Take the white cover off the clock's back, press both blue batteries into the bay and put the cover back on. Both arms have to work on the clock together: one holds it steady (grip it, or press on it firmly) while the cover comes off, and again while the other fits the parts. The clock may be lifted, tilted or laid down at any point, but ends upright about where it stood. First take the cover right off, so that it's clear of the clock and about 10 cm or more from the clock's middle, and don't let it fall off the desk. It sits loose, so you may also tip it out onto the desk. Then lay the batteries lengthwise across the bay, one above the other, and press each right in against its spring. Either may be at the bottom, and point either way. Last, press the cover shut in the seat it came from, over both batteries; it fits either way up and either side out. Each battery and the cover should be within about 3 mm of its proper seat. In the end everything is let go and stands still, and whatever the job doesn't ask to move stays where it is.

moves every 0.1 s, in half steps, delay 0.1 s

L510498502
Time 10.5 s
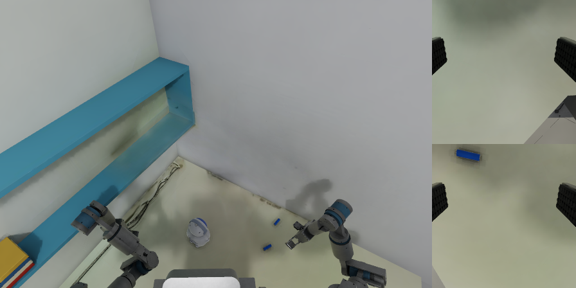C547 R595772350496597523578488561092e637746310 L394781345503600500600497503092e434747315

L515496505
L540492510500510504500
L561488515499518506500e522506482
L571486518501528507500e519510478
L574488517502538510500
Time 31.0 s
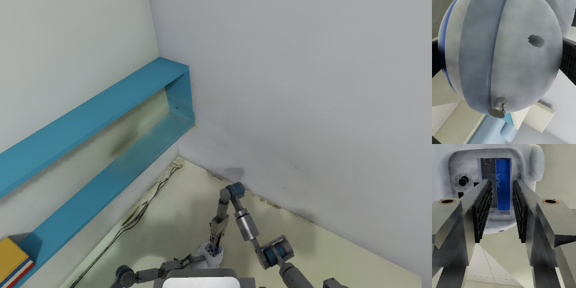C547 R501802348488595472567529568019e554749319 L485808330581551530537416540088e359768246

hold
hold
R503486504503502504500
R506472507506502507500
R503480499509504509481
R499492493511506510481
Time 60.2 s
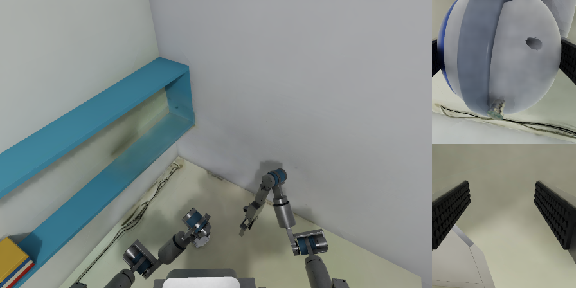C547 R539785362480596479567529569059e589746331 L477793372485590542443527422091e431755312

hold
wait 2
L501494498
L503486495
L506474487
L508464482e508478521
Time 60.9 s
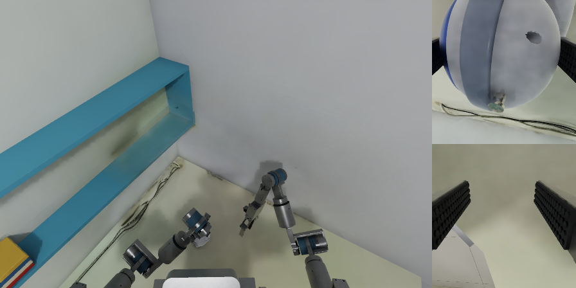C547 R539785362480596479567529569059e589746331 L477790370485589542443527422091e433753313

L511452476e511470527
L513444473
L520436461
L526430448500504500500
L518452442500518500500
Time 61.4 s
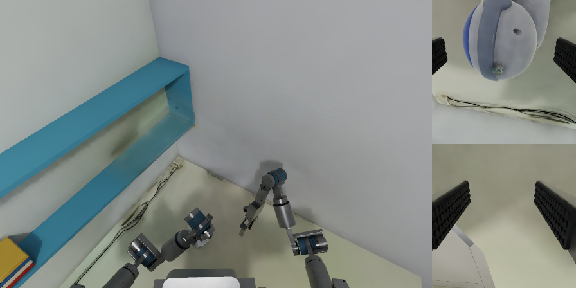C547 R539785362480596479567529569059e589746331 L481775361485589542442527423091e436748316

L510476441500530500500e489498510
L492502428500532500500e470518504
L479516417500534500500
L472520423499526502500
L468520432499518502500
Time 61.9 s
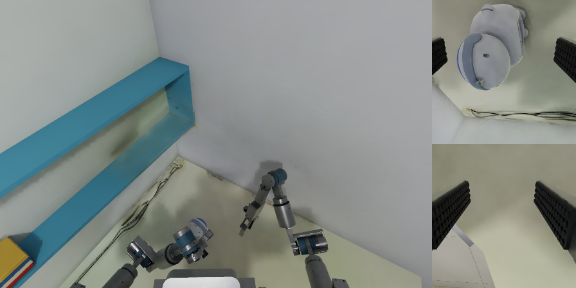C547 R539785362480596479567529569059e589746331 L480774342498589545423528442091e434750316

L478514457498510499500
L488506479498506499500
L495502491e490494511
Le494492513
hold
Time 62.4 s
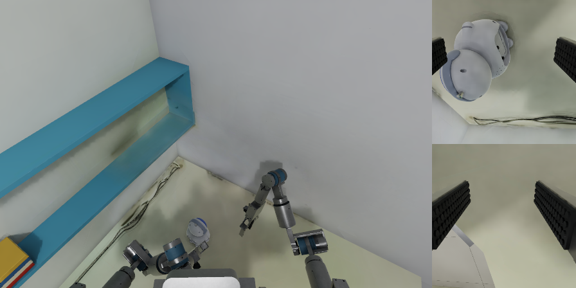C547 R539785362480596479567529569059e589746331 L476776335501590544420527447091e430753314

hold
hold
hold
hold
hold
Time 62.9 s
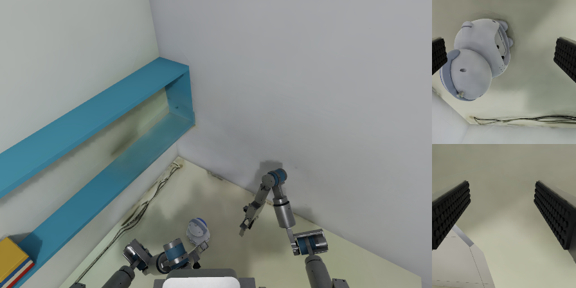C547 R539785362480596479567529569059e589746331 L476776335501590545420527447091e430753314

hold
hold
hold
hold
hold
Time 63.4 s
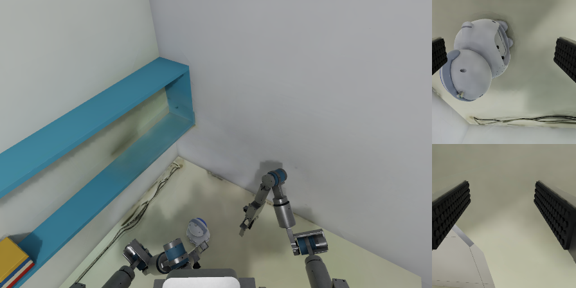C547 R539785362480596479567529569059e589746331 L476776335501590544420527447091e430753314

hold
hold
hold
hold
hold
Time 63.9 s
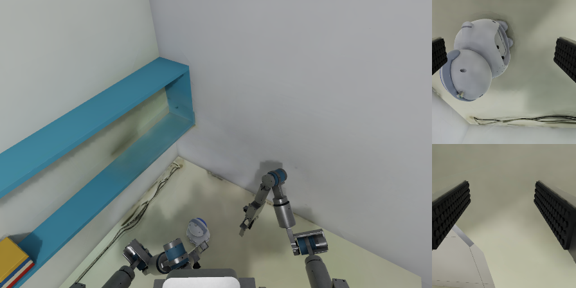C547 R539785362480596479567529569059e589746331 L476776335501590544420527447091e430753315

done
